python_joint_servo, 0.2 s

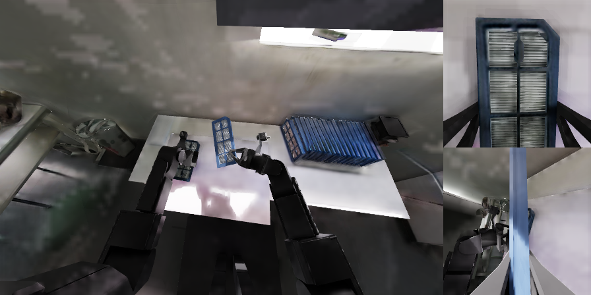R joints 7 0 12 -96 -58 8 49, 458 7 144, 48 82 -32, 24 -47 -85, 17. L joints -1 -9 -5 91 9 -2 -68, 479 219 32, 35 -4 -94, -13 -99 0, 86. Torso joints 31. Base. Camera 218 26 634, 47 5 -88, 4 -100 -3
right.servo_j([0.126, 0.005, 0.209, -1.681, -1.010, 0.147, 0.859])
right.gripper.move(0.017)
left.servo_j([-0.021, -0.165, -0.094, 1.586, 0.159, -0.039, -1.192])
left.gripper.move(0.086)
torso.move(0.031)
base.move(0.000, 0.000, 0.000)

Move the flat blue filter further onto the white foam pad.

right.gripper.move(0.000)
left.servo_j([-0.022, -0.164, -0.095, 1.577, 0.158, -0.039, -1.188])
left.gripper.move(0.074)
